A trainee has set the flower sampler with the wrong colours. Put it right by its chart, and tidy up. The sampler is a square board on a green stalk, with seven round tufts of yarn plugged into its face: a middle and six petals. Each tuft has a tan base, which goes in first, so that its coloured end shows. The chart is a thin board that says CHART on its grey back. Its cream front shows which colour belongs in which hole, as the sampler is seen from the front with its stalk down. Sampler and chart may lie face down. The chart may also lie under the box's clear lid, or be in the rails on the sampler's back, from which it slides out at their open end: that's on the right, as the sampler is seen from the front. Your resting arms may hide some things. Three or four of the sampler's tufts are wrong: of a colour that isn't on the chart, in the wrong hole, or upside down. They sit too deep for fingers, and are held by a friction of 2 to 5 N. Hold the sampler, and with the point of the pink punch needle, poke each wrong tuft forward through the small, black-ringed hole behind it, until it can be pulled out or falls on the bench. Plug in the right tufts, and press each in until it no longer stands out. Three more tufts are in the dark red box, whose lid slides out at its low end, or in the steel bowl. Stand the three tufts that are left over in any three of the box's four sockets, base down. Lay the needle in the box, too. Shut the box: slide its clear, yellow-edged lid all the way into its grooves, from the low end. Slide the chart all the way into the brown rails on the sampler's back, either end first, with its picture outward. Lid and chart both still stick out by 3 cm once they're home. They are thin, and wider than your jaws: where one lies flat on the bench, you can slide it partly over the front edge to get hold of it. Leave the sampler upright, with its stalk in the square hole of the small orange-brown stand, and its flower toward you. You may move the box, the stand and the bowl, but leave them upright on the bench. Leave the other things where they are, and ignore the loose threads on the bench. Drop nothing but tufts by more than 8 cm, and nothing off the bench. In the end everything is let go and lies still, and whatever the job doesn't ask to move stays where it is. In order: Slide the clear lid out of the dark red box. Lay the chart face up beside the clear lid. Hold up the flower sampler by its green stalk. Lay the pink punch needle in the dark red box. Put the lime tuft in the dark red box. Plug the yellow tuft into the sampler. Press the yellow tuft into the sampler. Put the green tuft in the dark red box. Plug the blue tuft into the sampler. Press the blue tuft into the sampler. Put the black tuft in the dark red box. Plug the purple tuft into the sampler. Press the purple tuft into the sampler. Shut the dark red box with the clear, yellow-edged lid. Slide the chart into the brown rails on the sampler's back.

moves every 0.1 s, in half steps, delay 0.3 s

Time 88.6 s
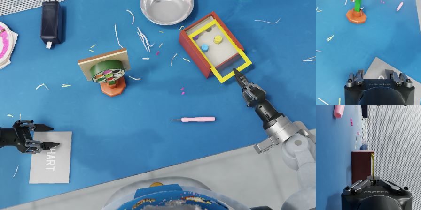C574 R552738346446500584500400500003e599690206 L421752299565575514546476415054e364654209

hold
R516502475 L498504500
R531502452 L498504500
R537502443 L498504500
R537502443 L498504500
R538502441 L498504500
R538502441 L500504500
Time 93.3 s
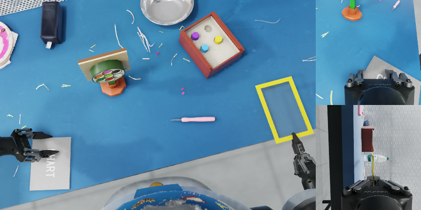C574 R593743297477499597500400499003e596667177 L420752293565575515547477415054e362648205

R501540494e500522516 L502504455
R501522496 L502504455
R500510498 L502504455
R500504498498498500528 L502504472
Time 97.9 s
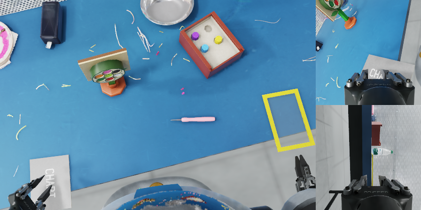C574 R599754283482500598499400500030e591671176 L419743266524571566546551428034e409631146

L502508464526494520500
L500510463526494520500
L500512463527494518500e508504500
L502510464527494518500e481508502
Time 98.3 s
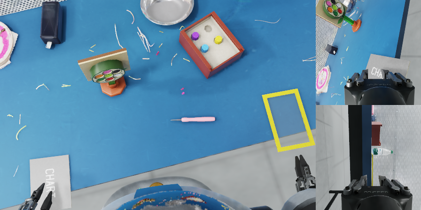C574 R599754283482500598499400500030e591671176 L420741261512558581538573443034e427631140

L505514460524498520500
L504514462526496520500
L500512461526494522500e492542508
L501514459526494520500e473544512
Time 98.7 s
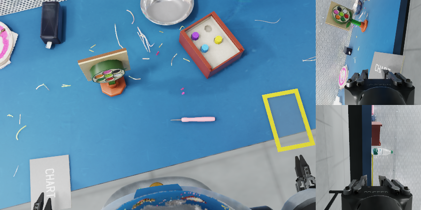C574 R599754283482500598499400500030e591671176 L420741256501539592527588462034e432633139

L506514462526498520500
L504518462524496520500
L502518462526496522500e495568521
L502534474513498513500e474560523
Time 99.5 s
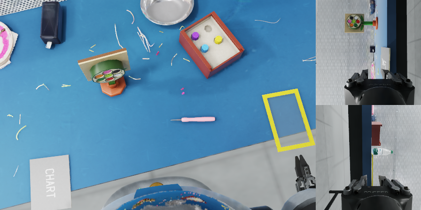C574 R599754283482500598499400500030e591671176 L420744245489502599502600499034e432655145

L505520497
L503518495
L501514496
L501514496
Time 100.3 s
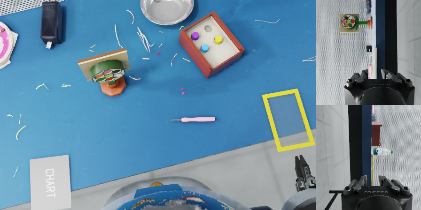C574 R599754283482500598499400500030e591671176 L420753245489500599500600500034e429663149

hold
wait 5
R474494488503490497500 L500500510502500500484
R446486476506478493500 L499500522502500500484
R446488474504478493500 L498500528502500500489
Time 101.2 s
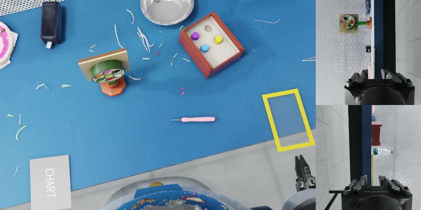C574 R599754283482500598499400500030e592670176 L420754244489501599500600500034e427664150

R446484486506476493500 L497498530
R435476496510472494500 L497498534
R451478501507478495500 L496496528
R454474514507480495500 L497496516e483500504
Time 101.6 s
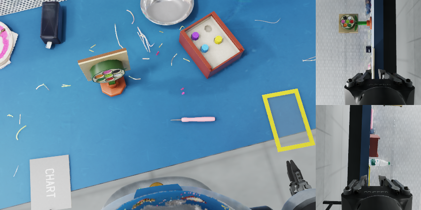C574 R589751278469498595495400496030e594669177 L420754248489500599500600500019e427665151

R445466525509474496500 L499498506e483498502
R453468527509478496500 L503498505
R459468536509480498500 L502496502500500500482
R456468543511476498500 L501496504500500500482
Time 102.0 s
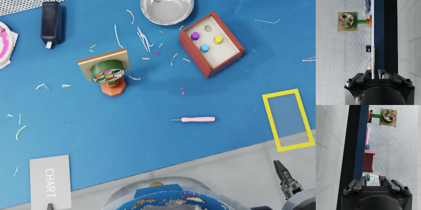C574 R578746279453495588493401490030e598667179 L419754251489500599500600500018e425666151

R454462551513476499500 L502498502500500500491
R456460552510478500500
R456462550510476500500
R458462552511476498500
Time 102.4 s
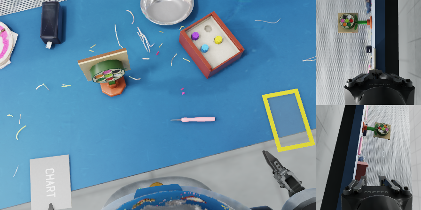C574 R569740286439490579493402482030e604668184 L419753252489500599500600500003e425666151

R474476535506486499500
R475478529506488499500 L502480502
R471478530506486499500 L502458502
R471470541508484500500e529506545 L518448520502512500497
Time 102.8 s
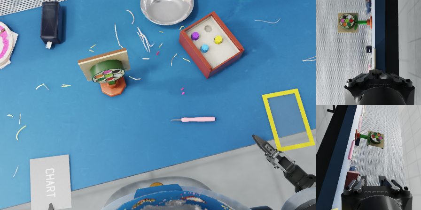C574 R561733295428486568496403475030e610670191 L419753252489500599500600500003e424665151

R472474535506484499500e527504545 L536450539502524500497e451470499
R478482526506488499500 L535460538502520498497
R479482522506490499500 L539464535502520498497
R477482521504488499500 L548464541502526498497
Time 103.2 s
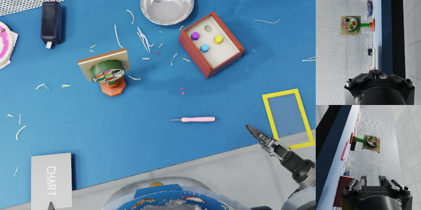C574 R556729301422483560499404471030e613671198 L422747254495501600500600499003e421660149

R478482524505488497500 L542462542502524498497
R478482524507488497500 L544462541502524498497
R476480523506486499500 L550462542502526498497
R481480522506488499500e516502538 L542464540502524500497
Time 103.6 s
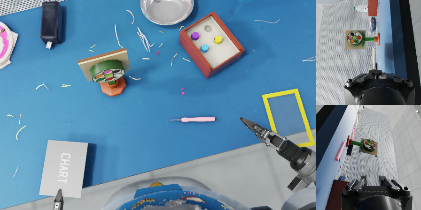C574 R552726305417482553500405468030e616673203 L430740262511500599500600500003e412656151

R482482518507490497500e517498536 L542462542502524500497
R480486514505488497500 L547460545502526498497
R480486514505488497500 L544460542502524498497
R482484515507488497500 L544460542502524498497
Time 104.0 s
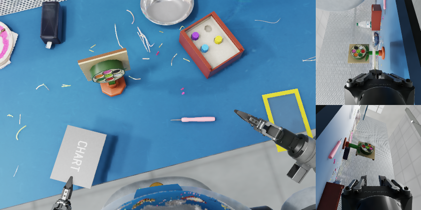C574 R548722309413481545502406465030e618674210 L439735270529501596500600499003e403654155

R480482514507488497500 L546460543502528498497
R482484515507488497500 L542462542502526498497
R482486508507488497500 L542462542502524500497
R482488506505488497500 L548460543502526498497
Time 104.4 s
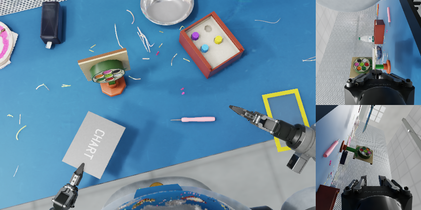C574 R544720312409481537503408462030e620674215 L448728278546501589500600499003e393653161

R485490505505490497500e514492530 L542458542504524499497
R485488505507490495500e515490532 L540462542502524498497
R483488504507488495500 L546462543500526498497
R485486505505488497500 L542462540502524500497
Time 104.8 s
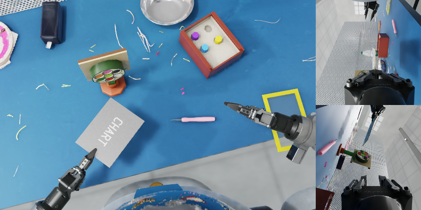C574 R540717313406482529505409459030e621675220 L457722287561501579500600499003e385654169

R485488501505488497500 L545462539502524498497
R484490497507488495500 L546462541502526498497
R486490497507490495500 L540462540504524499497
R485488495508488493500e516482528 L522478521465512472497
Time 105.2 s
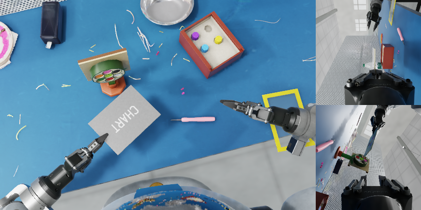C574 R537715314403484520506410456030e623674226 L466715295574501567500600499003e379658178

R481488494508486493500e519480535 L507492506424502446497
R483488494508486493500 L506500493413502440497e456464552
R485492493506488493500 L505496495413504438497e446454570
R487492493505490495500 L505500495409504437497
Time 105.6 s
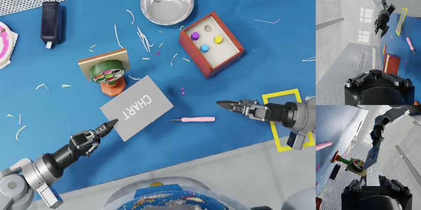C574 R534714312402487511506412452030e625672230 L471710301581500558515597480003e374661188

R485492493507490495500 L503502495406502434497
R485492493507488495500 L501502494401502431497e472470553
R487490493505488495500e512482527 L501500496397502428497e481478541
R489490495505490495500e514478528 L498496498390502422497e487486530
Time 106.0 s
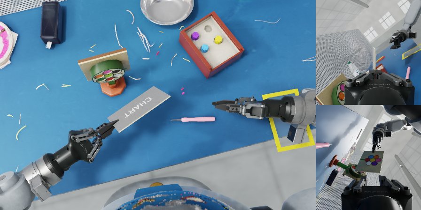C574 R531713311400491503506414449030e626670234 L472710301582500558549554431003e367655198

R487494493506490493500 L498494498385500419497e492494519
R485494493508490493500 L500490498380500414497
R487492493507490495500 L500486498381500410497
R487492493505490495500 L515486499417512439497
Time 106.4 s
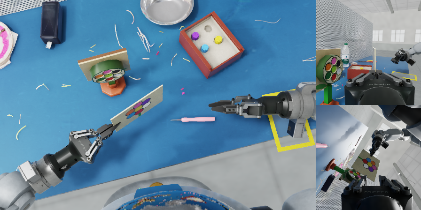C574 R529711309400495495507416447030e628668239 L472711301582502557557486419003e363651205

R487492493505488495500e508484526 L530488503461526471497
R493494496505492497500e509482523 L530496511491530494497
R500496502 L530502511496528499497
L528502510498526500497
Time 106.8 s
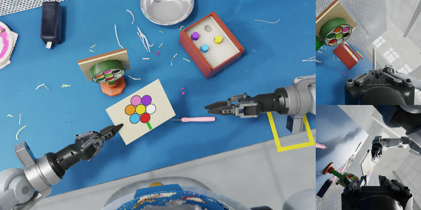C574 R526711307401499488508418444030e628667241 L475710300586501550532422446003e364654207

L523502507498522500497
L516504510498516500497
L509504506500508500497e512524509
Re506486510 L507502506500508500497
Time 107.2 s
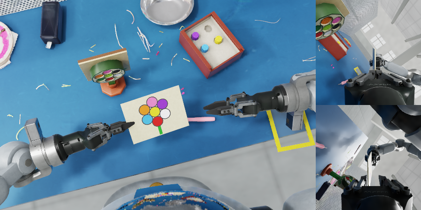C574 R526710307401500485509418443030e629666244 L482710300595500531519419444003e367663212

Re508484510 L509502504498510500497
L510502508500508500497
L512504503498508500497
L510502502498510500497
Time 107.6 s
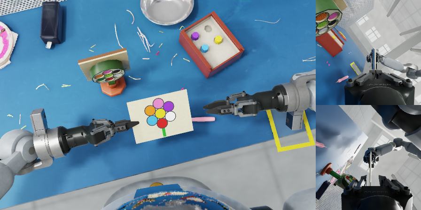C574 R526710307401500485509418443030e630665245 L485710301597500522513419443003e369668216

L509502504500510500497
L505502507
L501502504
hold
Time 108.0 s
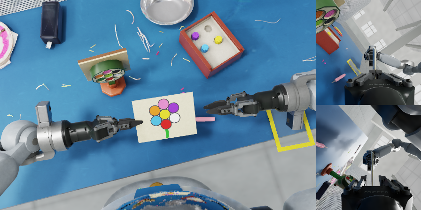C574 R526710307401500485509418443030e630664245 L487710301599500515509418443003e371671219

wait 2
R484500497
R469500493500502500500
R462498487
R468500487
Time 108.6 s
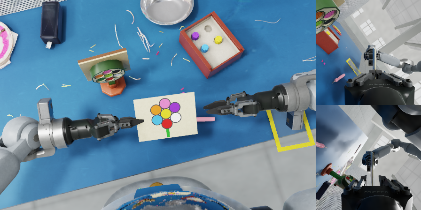C574 R525710307401500485508418443030e630664245 L487710301599500514508418443003e371672221

R475500490
R487502493
R489502494498500502500
R487504493
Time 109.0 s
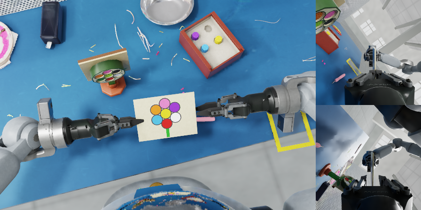C574 R519710306401500486508419442030e629665245 L487710301599500514508418443003e371672221

R485502493
R487502493e501496506
R487502495e503496507
R489500495
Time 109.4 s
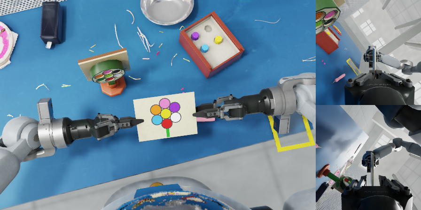C574 R517710305401500486508419443030e629666245 L487710301599500514508418443003e371672221

R492498498
R497500497
hold
R498500500500502502470
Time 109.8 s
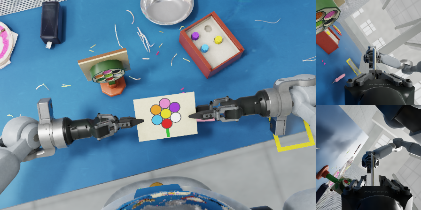C574 R514710304401500486508418443030e629666245 L487710301599500514508418443003e371672221

R498500500500502502470
R498502498500500500482
hold
hold
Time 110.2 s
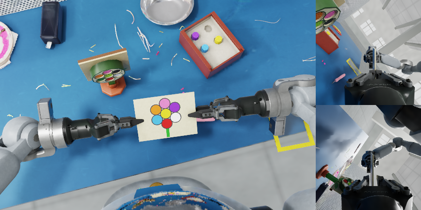C574 R514710304401499487508418443011e629666245 L487710301599500514508418443003e371672221

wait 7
L500500500500500500527
L498500500500500500527
L498500500500500500521
L500500500500500500506
L470500495
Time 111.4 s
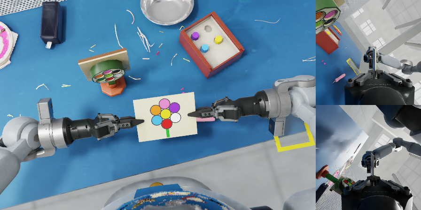C574 R514710304401499487508418443003e629667245 L487710301599500514508418443016e371672221

L441500491
L446506494
R518510494493514505498 L466508507502484502500
R535520489488530508498 L470506516503472503500
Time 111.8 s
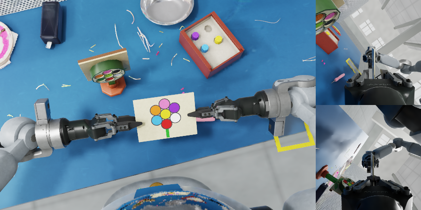C574 R514710304401499487508418443003e629666245 L484709301599500513507418443029e370670220

R544536477484534507498 L480506516505466503500
R542530477486532507498 L491502523508464502500
R542530477484532507498 L498504518508464502500
R542530478484532507498 L497504522507464504500
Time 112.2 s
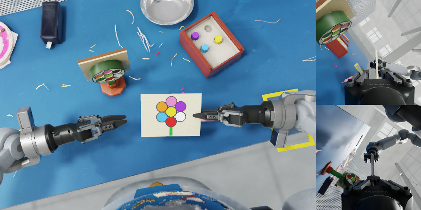C574 R518712304400494501504416446003e631663239 L475711304596502528518420443029e367664215

R540532478484532507498 L498502520508464502500
R542530478486532507498 L497500524508462502500e523520452
R542532478486532509498 L502500509541480529500e518516463
R542530478486534509498 L504492499573496557500
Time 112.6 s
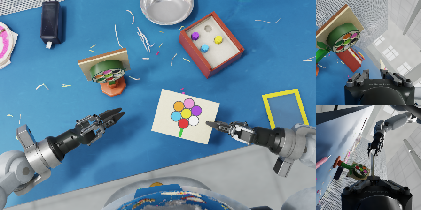C574 R527718300404489526497411454003e633657230 L473713310584502554536424446029e367661207

R543530481484534509498 L497492503582500565500
R542530478484532509498 L500496500581500567500
R541530480486532507498 L500496500581500567500e528524459
R541528480486534507498 L502492500584500566500e543536444
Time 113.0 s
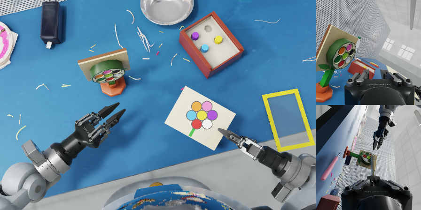C574 R536723297415487551493407465003e632656221 L473714312577501564560464429029e370663201

R543528481486534509498 L497494503585498568500
R541528480486534509498 L497494503590498573500
R541530480488534510498 L500492502594498576500e554536449
R541528480488532510498 L500492502597500579500e551530456
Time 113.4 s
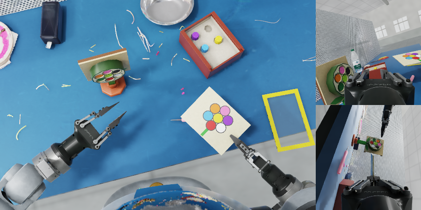C574 R545729294431489571492403477003e629657212 L473714311577501564559539429029e375667194

R543534481486534507498 L498492500603500582500e540524468
R543538481486534507498 L498492500606500585500e530518476
R539548482488532510498 L497494505568504572540e505496489
R538558484488530508498e443532444 L495494513528506557540
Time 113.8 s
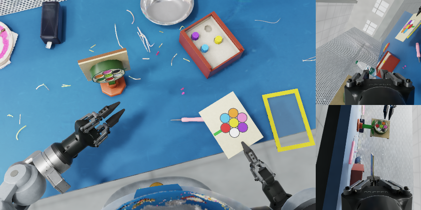C574 R554735290451492587494401488003e623659201 L473714312576501564527590467029e382672187

R525544489493520505498e452524457 L495484515502502527540
R516538493495512503498 L497486514493502523540
R513540497498508502498 L492498517487502532530
R508536502 L490486525490504535516
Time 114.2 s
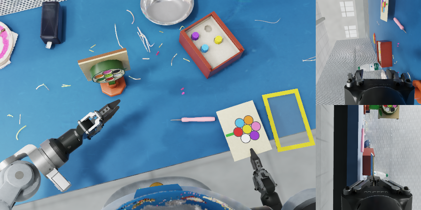C574 R561744287470498595498400497003e615663192 L471715314576511564486599500060e383672185

R502532502 L493486523490504535500
R500518502 L493488523490502537500
R498506502e488504491 L495486523490502537500
R498500502500500500528e488500487 L500486518492504527500
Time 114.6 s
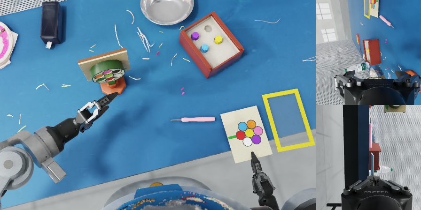C574 R564752286477500597499400500003e609668189 L469715318571536561462592491101e377668191

R502500500500500500528 L501486515494504519500
R500500500500500502521 L498496510494502517500
R500500500500500500506 L498494510496502518500
R503500484 L495496511491502523500
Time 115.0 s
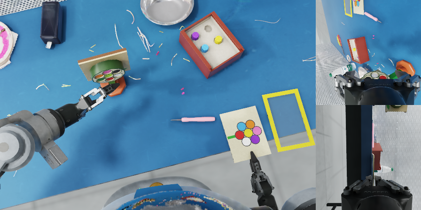C574 R564754286477500597499400499017e606670188 L466714323561556556441579484101e373668202

R506500473 L495494515490502525500
R507504467e487490477 L498490518495502521500
R504502480e484494478 L502496509497502512500
R507502485 L503496505498502508500
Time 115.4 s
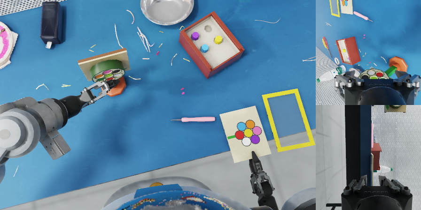C574 R565753285477499597499400499030e606669187 L464715325551569552429568480101e372671212

R505500485 L497500503495500511500
R504502482 L499496506495500511500
R503502486 L501496506496502509500
R503502486 L501498506496502507500
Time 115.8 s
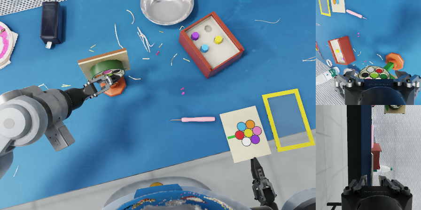C574 R565753281477499597499400499030e604668185 L464714327544575549423560479101e373675222

R503502486e483494482 L497502505496500509500
R503502484e482494480 L497502505496500509500
R506502491 L501500504
R503502497 Le492488508
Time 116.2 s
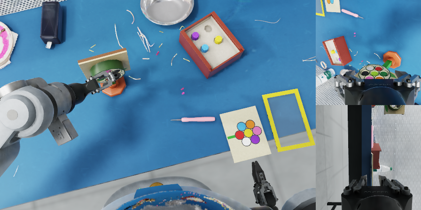C574 R566753278477499597499400499030e604668184 L463714328539579547418553477101e375677228

Le489486504
hold
hold
hold
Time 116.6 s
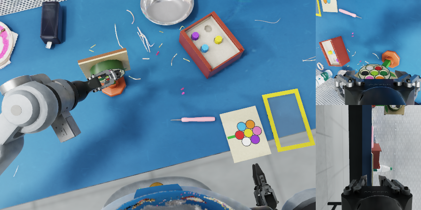C574 R566754277477500597499400499030e602667182 L463714329537581546417551477101e375678232

hold
R483476492489496502500 L500504510
R468452487479492503500 L502510521
R464440486480492506500 L503510521
R455448510478492507500 L502510517e499496514
R446458529470490508500 L500510516e495492513
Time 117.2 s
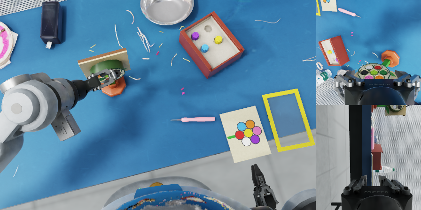C574 R564752276475505597499400505030e605663181 L463714330536581545417550477101e375677233

R461464526482492506500 L497506512
R462474535484494507500 L500506510
R459494546474492507500 L502506511
R461480549484492507500 L502508509
